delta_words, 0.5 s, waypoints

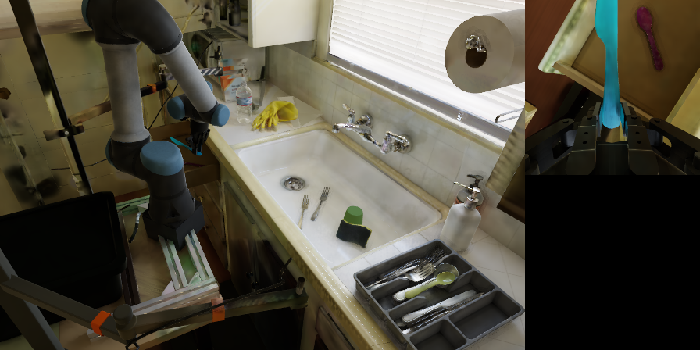R -278 764 1260, -19 98 7, 53 4 85, 21. Camera 942, 0 58 81, 100 0 0

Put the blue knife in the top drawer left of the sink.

R left 53 down 33 away 22 ccw 2 tipleft 2 close 21
